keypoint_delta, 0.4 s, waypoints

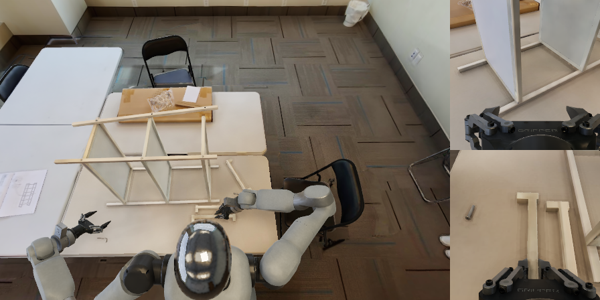R -45 1371 433, -57 82 -1, -3 0 100, 16. L -624 1238 391, 41 59 69, 86 -2 -50, 102. Camera 1387, 1 84 55, 100 -1 0

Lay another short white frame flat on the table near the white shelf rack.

R508476500500499484500499520
